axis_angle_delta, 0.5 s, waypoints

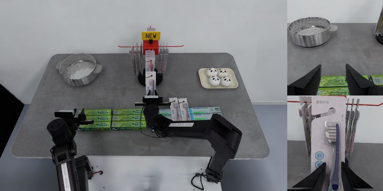R 352 -16 200, 99 0 -10, 0 -100 2, 20. L 236 329 208, 94 0 -35, 1 -100 0, 33. Camera -153 3 918, 56 3 -83, 2 -100 -2

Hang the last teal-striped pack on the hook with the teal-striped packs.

right position: 1.4 0.3 0.7; rotation: 0.10 -0.99 -0.06 3.2; gripper: 0.0
left position: 0.0 0.0 0.0; rotation: -0.18 0.30 0.94 0.4; gripper: 3.4
